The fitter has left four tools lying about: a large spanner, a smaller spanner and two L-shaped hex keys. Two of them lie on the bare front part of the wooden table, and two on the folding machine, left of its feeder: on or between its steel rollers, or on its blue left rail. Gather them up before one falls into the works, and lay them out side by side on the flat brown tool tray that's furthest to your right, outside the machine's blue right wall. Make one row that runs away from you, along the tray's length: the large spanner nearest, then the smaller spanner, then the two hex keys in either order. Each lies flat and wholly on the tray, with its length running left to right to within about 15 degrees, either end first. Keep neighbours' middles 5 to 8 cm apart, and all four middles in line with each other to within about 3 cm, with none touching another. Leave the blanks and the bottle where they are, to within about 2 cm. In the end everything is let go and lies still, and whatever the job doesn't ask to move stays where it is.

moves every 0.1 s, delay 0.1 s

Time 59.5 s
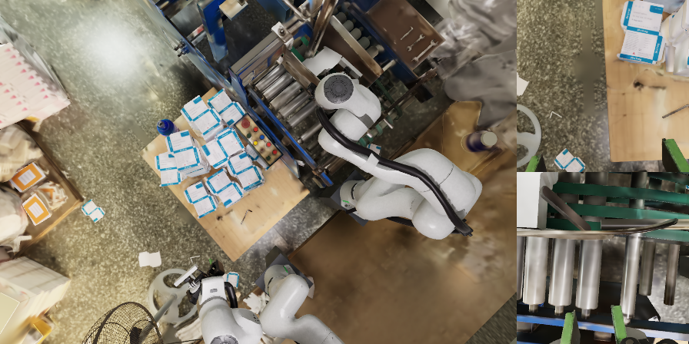C585 R557738336512595528581507442030e641698243 L450749183465589529569503572088e574721103

R460524454500497499500
R460525454
R461527455499498499500
R462529454
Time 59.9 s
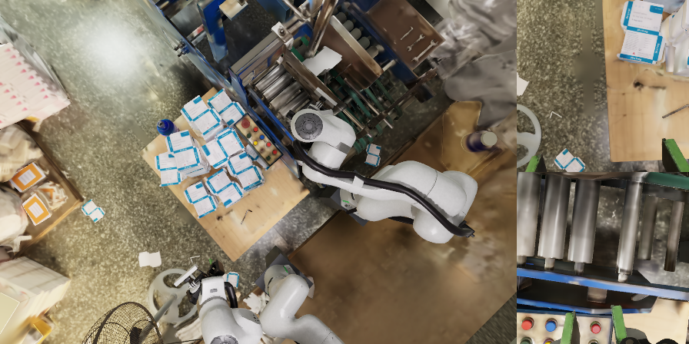C585 R541748315512595528583506445030e639698242 L450749183465589529569503572088e574721103

R463530455500498500500
R464530454500497500500
R465531454499497499500
R465532455
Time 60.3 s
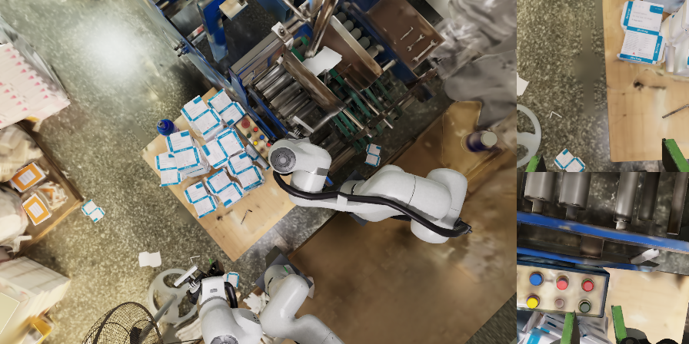C585 R526761296512595528586504448030e633697243 L450749183465589529569503572088e574721103

R465533455500498500500
R466533454500498500500
R468534454500498499500
R468535456
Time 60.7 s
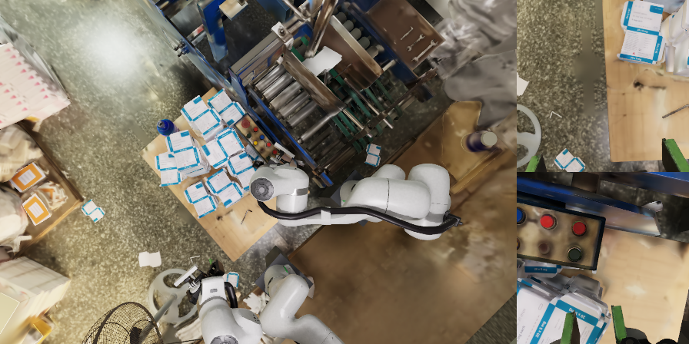C585 R513775276512595527587503451030e623697246 L450749183465589529569503572088e574721103

R468536456500498500500
R470536455
R473537456500498500500
R473539455500498499500
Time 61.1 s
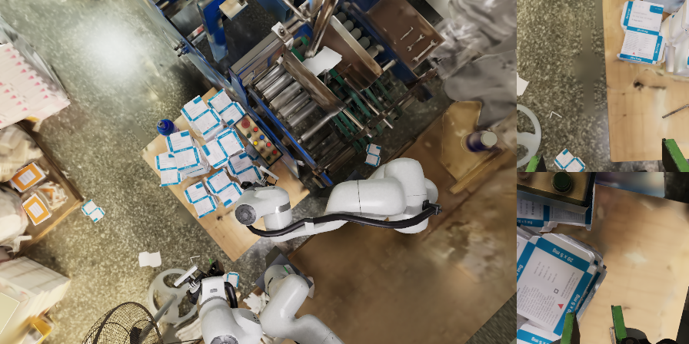C585 R501790256512596527588502453030e609700251 L450749183465589529569503572088e574721103

R475542456
R478544456500498499500
R481546459
R482547460
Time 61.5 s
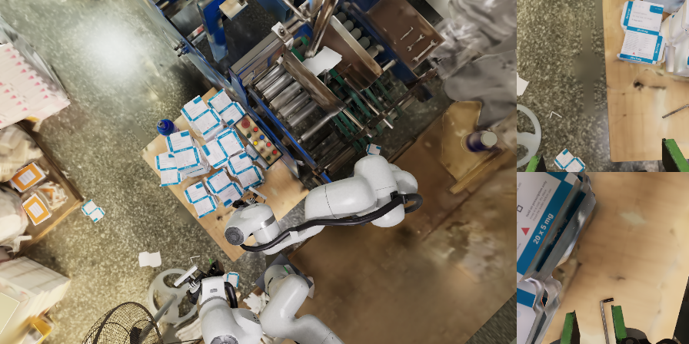C585 R492809237513595527590500456030e592706254 L450749183465589529569503572088e574721103

R483550463500499500500
R484553465500498500500
R485551473
R486549479
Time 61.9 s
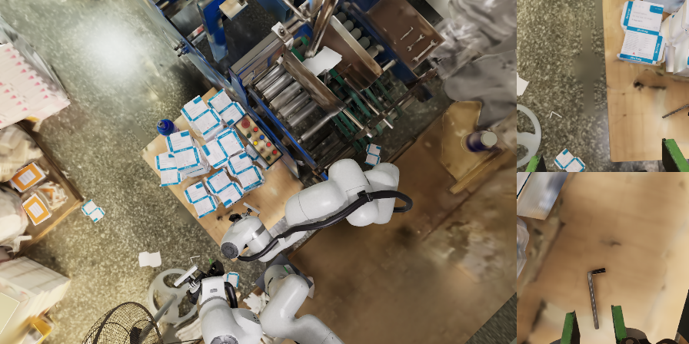C585 R487831222513596527591499458030e577717252 L450749183465589529569503572088e574721103

R488543486
R490540490e482521486
R492532494e488516485
R494526495
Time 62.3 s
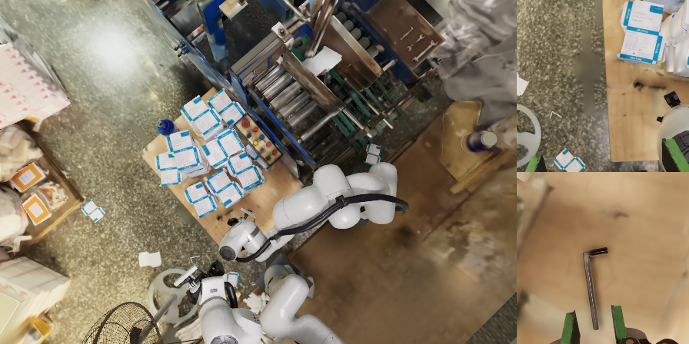C585 R483849216513595527591500458030e567727249 L450749183465589529569503572088e574721103

R496518496
R496515499
R497507499
R498502499e501500493
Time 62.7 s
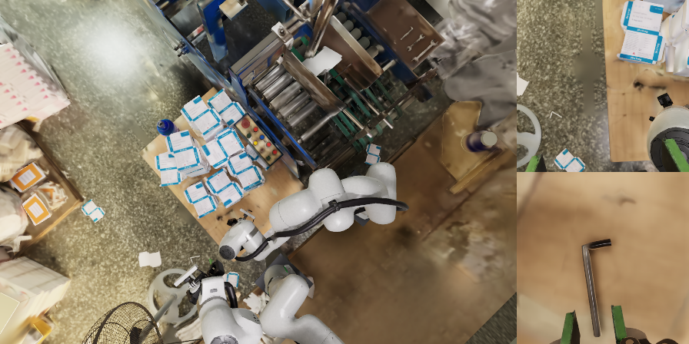C585 R482857215513595527591499458030e564731246 L450749183465589529569503572088e574721103

R499499499e502498494
hold
hold
hold
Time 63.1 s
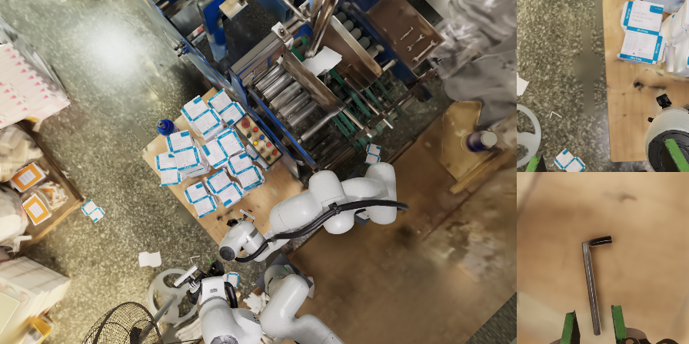C585 R482857215513595527591500458030e564731245 L450749183465589529569503572088e574721103

hold
hold
hold
hold
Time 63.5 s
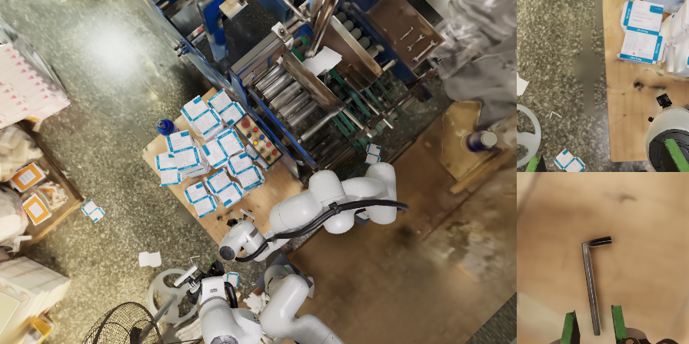C585 R482857215513595527591500458030e564731245 L450749183465589529569503572088e574721103

hold
R502503506
R505506512
R507510516
R508512516500501500500
R506513512e502498494
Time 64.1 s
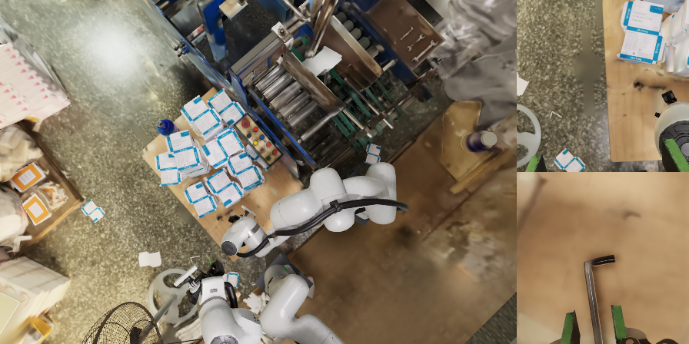C585 R484860220513595527590499457030e565731246 L450749183465589529569503572088e574721103

R503513508e501500491
R502509502
R501505500
R499503502500500500470
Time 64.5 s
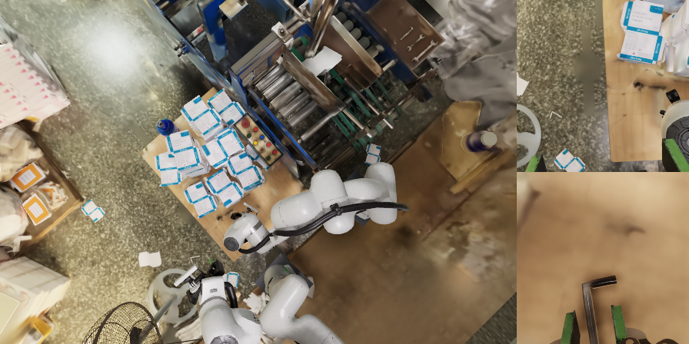C585 R486864223513595527590500457030e565730245 L450749183465589529569503572088e574721103

R499502500500500500470
R499501499500500500474e501500492
R499501499500500500483e501499492
R500500499500500500492
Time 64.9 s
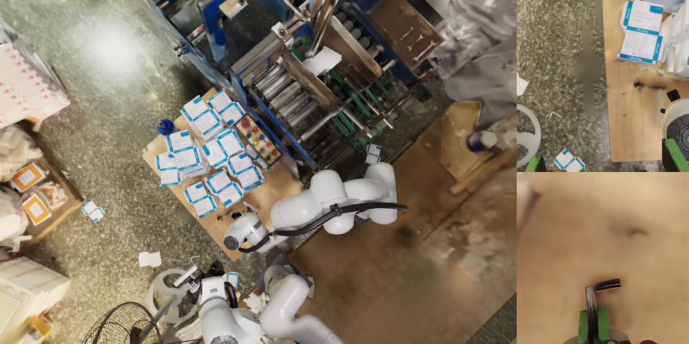C585 R485865223513596526590499457007e565731244 L450749183465589529569503572088e574721103

R500500500500500500494
R499497501500500500494
R500493499500500500494
R499485497
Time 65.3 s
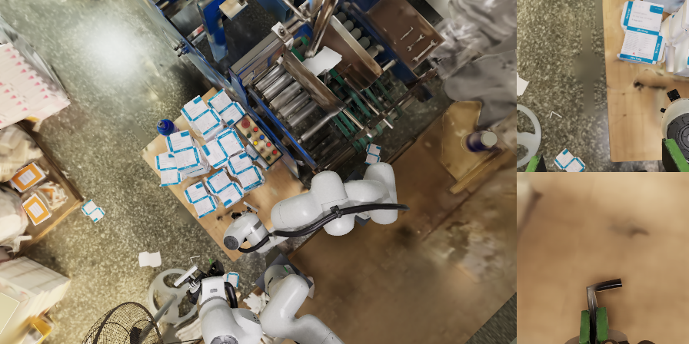C585 R485864223513596526590499457006e565730244 L450749183465589529569503572088e574721103

R499480498
R499476495
R499475493e510489490
R498477492e509491489
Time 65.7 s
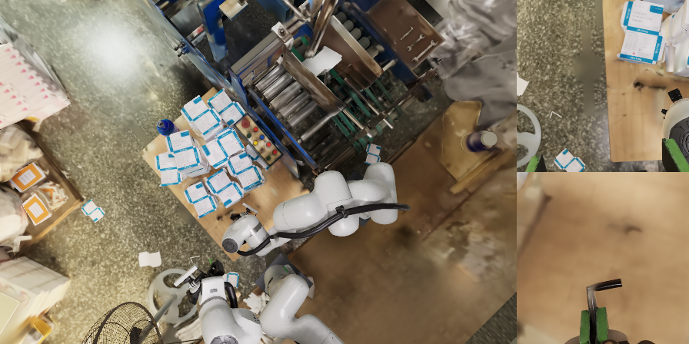C585 R484856222513596527590500457006e568727243 L450749183465589529569503572088e574721103

R498481493
R499491496
hold
hold
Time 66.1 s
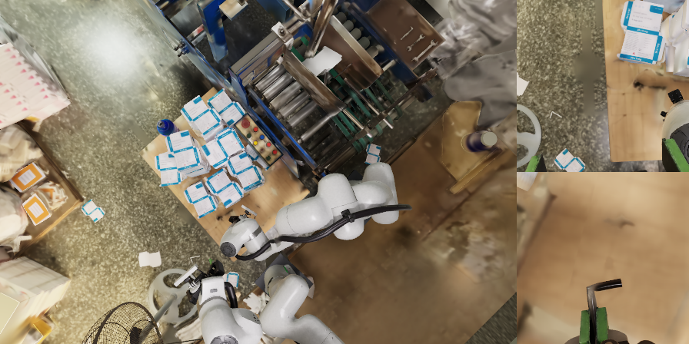C585 R484849220513595527590500457006e570724241 L450749183465589529569503572088e574721103

hold
hold
hold
hold
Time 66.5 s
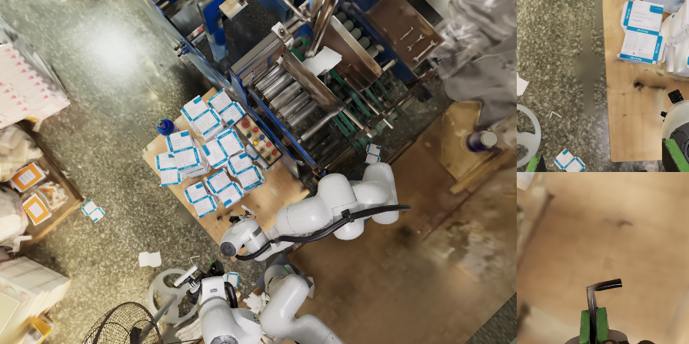C585 R484850220513595526590499456006e570724241 L450749183465589529569503572088e574721103

hold
hold
R501491501
R502481502
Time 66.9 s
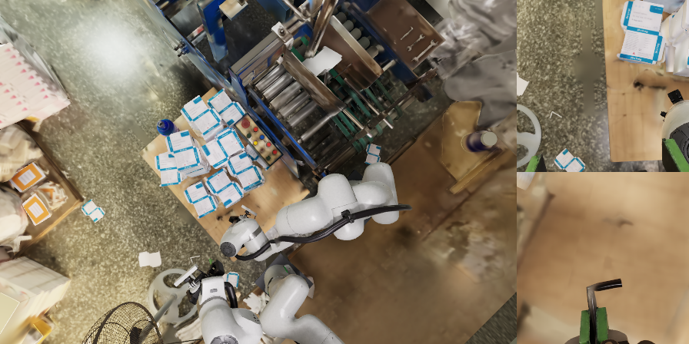C585 R484849220513596526590500457006e571724241 L450749183465589529569503572088e574721103

R504467504
R506462505
R509456511
R511452516
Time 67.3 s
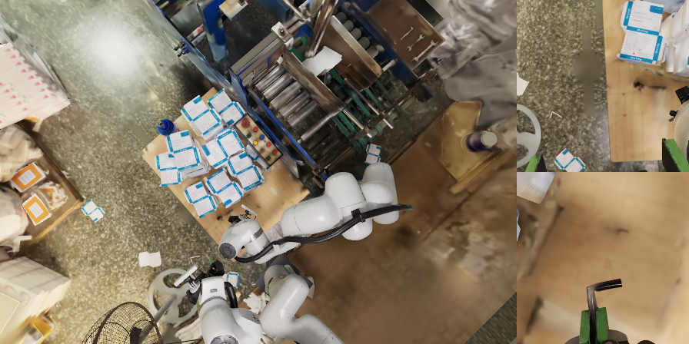C585 R485836221513596527590500457006e577718242 L450749183465589529569503572088e574721103

R514446526
R516445531
R518448538
R518451540
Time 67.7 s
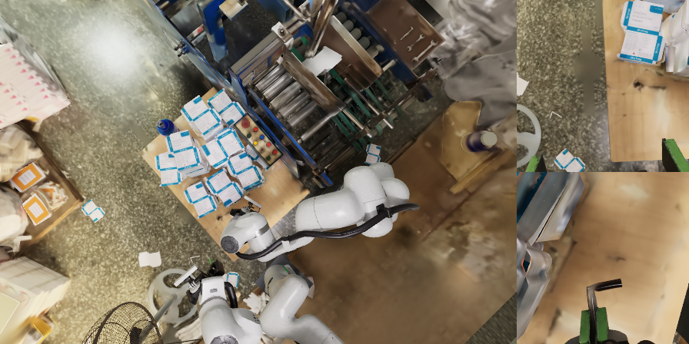C585 R489814233513596526590500456006e589709246 L450749183465589529569503572088e574721103

R518454543
R518456544
R519458546
R520459547
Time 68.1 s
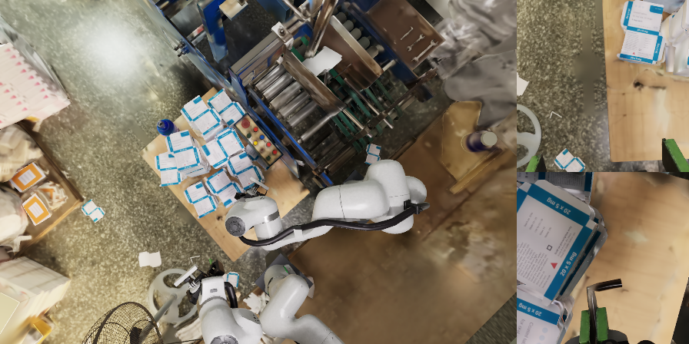C585 R496794251513596526590500456006e602702250 L450749183465589529569503572088e574721103

R520461549
R520462549
R520463550
R520463550
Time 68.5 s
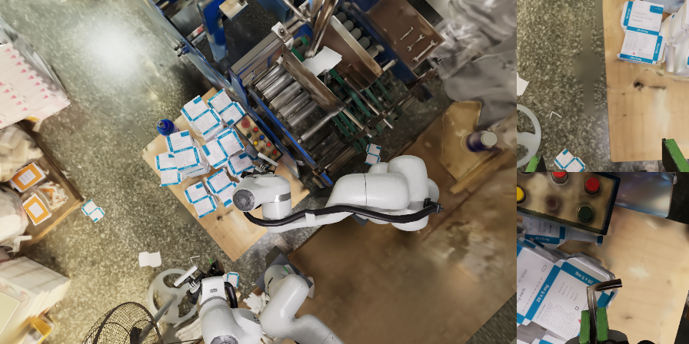C585 R503777272513596526590500456006e613698252 L450749183465589529569503572088e574721103

R521464552
R521465553
R521466553
R520466553
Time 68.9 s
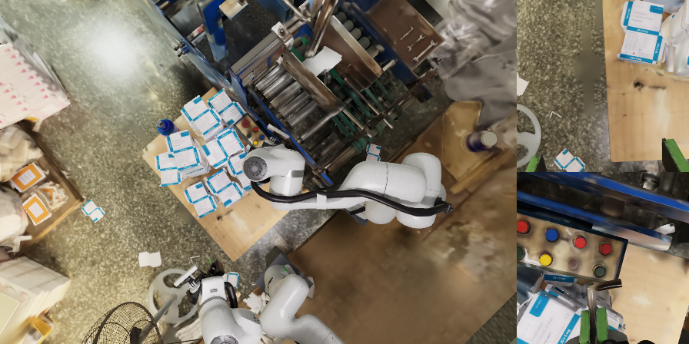C585 R511762294513596526590500456006e620697254 L450749183465589529569503572088e574721103

R522468553
R524469553
R528472553
R530473553
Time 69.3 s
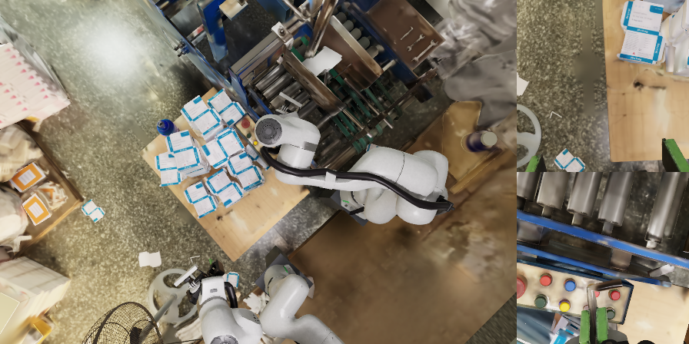C585 R520749316513596526590500457006e623697257 L450749183465589529569503572088e574721103

R533477552
R536478551
R540482549
R542483549
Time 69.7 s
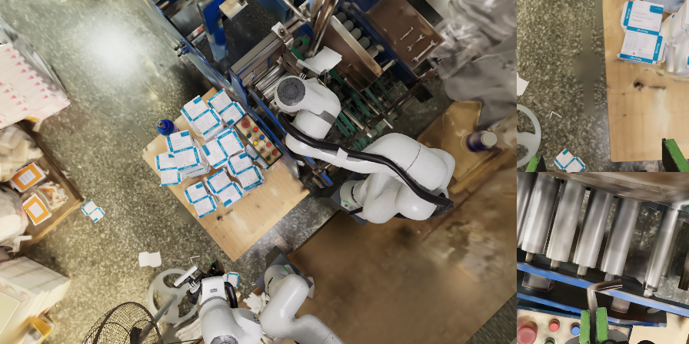C585 R534739338513596526590500456006e625697259 L450749183465589529569503572088e574721103

R544487547
R545488547501500500494
R546491545502501501494
R548492544502503502494
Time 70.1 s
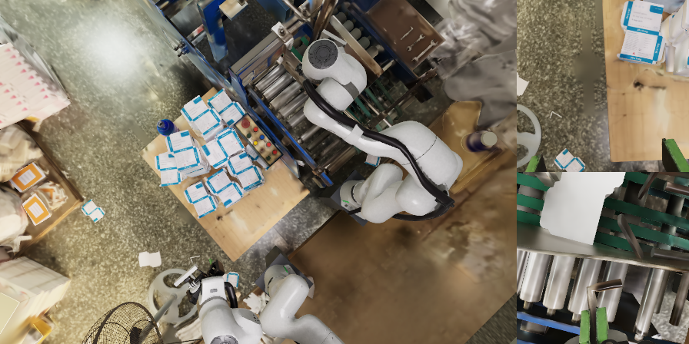C585 R552734359512596526590500456006e628697261 L450749183465589529569503572088e574721103

R550494542501503502494
R551496542501503502494
R550497540501503503494
R551499540501504503494
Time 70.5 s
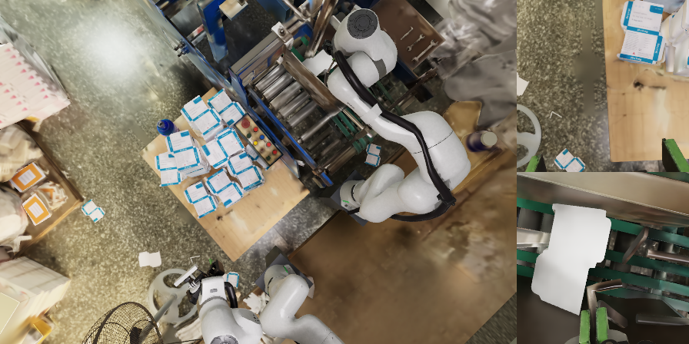C585 R574731377510596527588504452006e632697263 L450749183465589529569503572088e574721103

R551501540501504503494
R551502540502504502494
R550505540502504503494
R550507539502505503494
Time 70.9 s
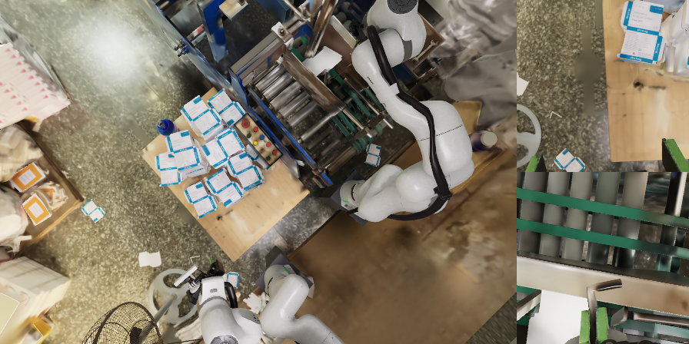C585 R596732393508595529584509447006e632698266 L450749183465589529569503572088e574721103

R551510541501505503494
R550512540501504503494
R548516541502504503494
R548519540502505503494
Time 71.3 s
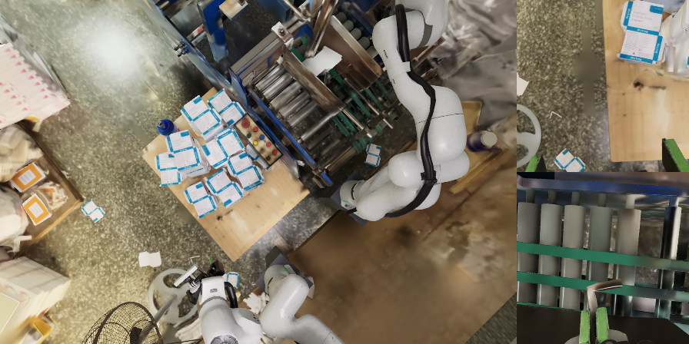C585 R617736410505595530580514441006e628699274 L450749183465589529569503572088e574721103

R547524539502505503494
R546526539502504504494
R544531538502504504494
R542535537502504503494
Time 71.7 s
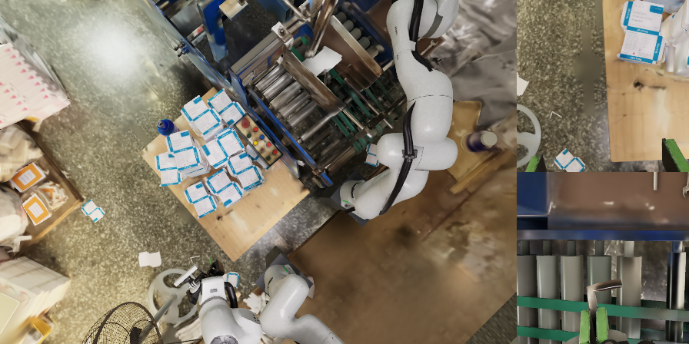C585 R637747426503594533574520436006e623704286 L450749183465589529569503572088e574721103

R537541535502504502494e503520535
R535544534502504503494e508521534
R534544531502504503494
R531544531502503503494
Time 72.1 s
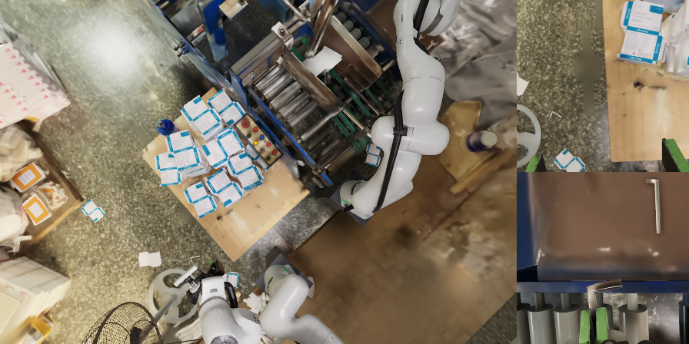C585 R653764440501593536569525432006e623713301 L450749183465589529569503572088e574721103

R525543529502503502494
R526541526501502502494
R522535522501502502494
R519533521
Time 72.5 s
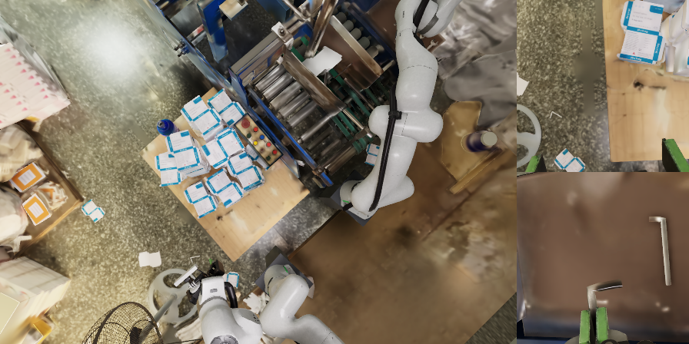C585 R664782452500593537566528430006e626723313 L450749183465589529569503572088e574721103

R514531518
R512530516501501501494
R509526513
R506524511
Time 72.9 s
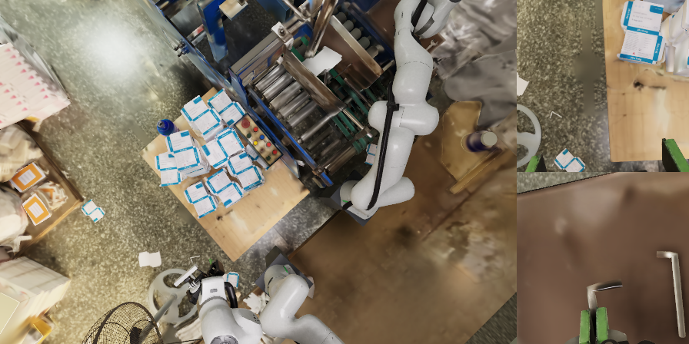C585 R670795459500592538565529429006e630733320 L450749183465589529569503572088e574721103

R503519508
R502516506
R501510503
R501507502
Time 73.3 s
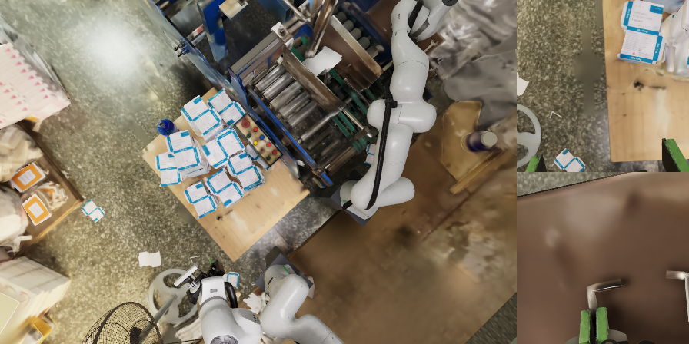C585 R671802462500592539564530429006e631737323 L450749183465589529569503572088e574721103

R501504501500500500524
R502503501500500500524
R502502500500500500522
R501501500499500501513
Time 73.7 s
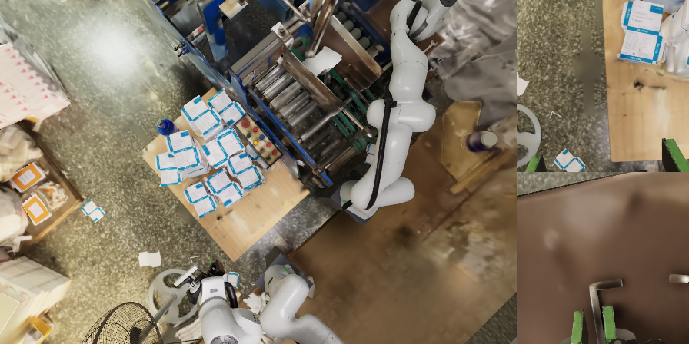C585 R671803462500592539565529430021e631738324 L450749183465589529569503572088e574721103

R501501499499501501505
hold
R501502500
hold
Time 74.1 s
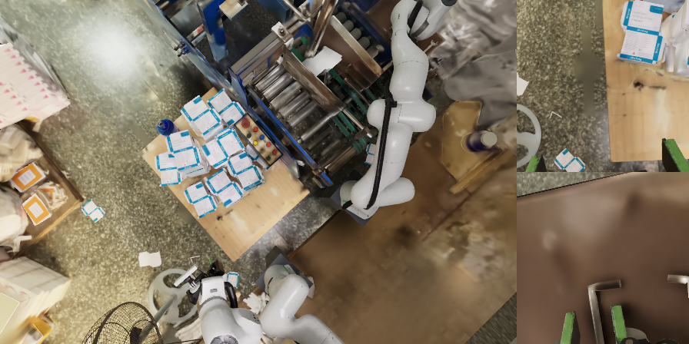C585 R671803462500592538564530429030e631739324 L450749183465589529569503572088e574721103

hold
hold
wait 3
R500495499
R500491498
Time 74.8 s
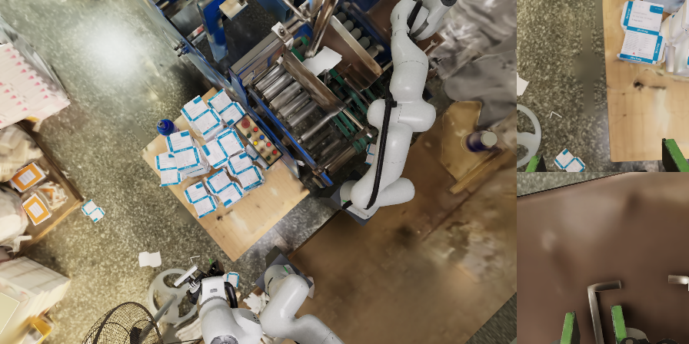C585 R671804462500592538564529429030e632739324 L450749183465589529569503572088e574721103

R499483495
R500479493
R501473487497500497500
R502471482495500494500
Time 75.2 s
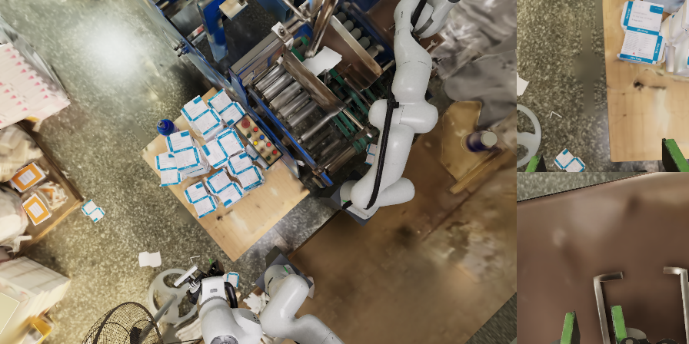C585 R671796460500593538564529429030e631736322 L450749183465589529569503572088e574721103

R502467476493500491500
R504467472492501490500
R506470471491501491500
R506474473492500492500
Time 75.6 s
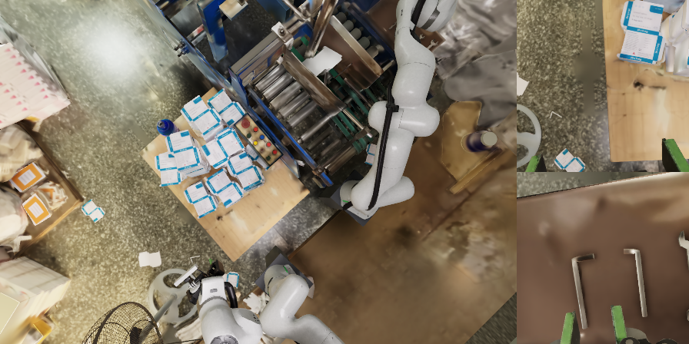C585 R673783451512595528567513427030e628729318 L450749183465589529569503572088e574721103

R506480478494500494500
R504483481496501495500
R502487485497501497500
R502490487498500498500
